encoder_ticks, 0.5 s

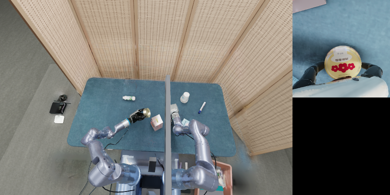R joints 77 -98 -7 -66 -7 49 -41, 513 -157 27, 1 2 -100, 96 28 1, 74, tips -1 85 131, -10 146 143, -21 78 98, -34 85 78, -49 82 68. L joints -45 -99 -5 -56 102 53 -124, 426 62 174, 2 -87 50, 85 -25 -46, 73, tips -11 79 134, 0 142 143, 12 80 93, 28 85 80, 45 83 72. Camera -24 42 1208, 50 2 -87, 7 -100 2
2921,930,1965,1297,1966,2608,1580,74,-1,85,131,-10,146,143,-21,78,98,-34,85,78,-49,82,68,1531,923,1995,1413,3203,2656,637,73,-11,79,134,0,142,143,12,80,93,28,85,80,45,83,72

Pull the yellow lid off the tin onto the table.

2911,895,1960,1346,1961,2596,1581,52,-1,84,132,-10,145,143,-21,78,98,-34,85,78,-49,82,68,1531,923,1995,1413,3203,2656,637,52,-11,79,135,0,141,143,12,80,93,28,85,80,45,83,72
